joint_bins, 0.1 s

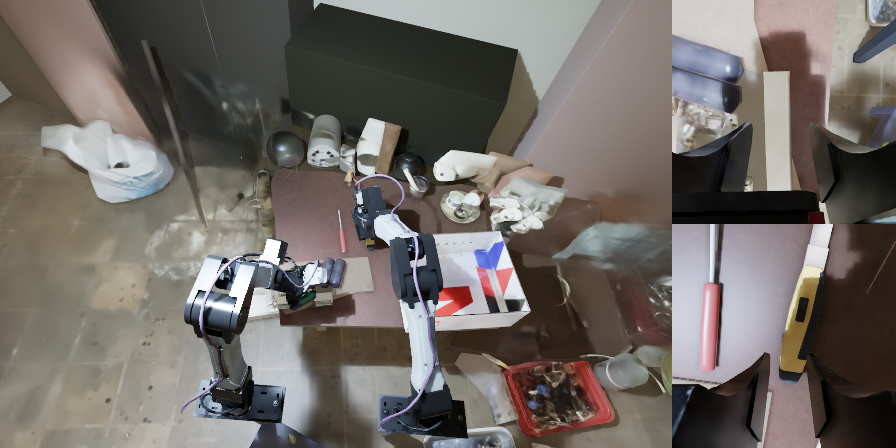R joints 15 143 104 -18 1 -7, 543 -82 53, 52 12 -85, 35 -94 7, 34. L joints -7 108 44 -8 49 66, 297 75 83, 11 -77 -63, -99 -15 1, 53. Camera -98 7 1093, 54 1 -84, 7 -100 3

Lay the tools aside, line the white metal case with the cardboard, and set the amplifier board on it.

129 125 124 128 128 125 98 128 128 128 128 128 128 157
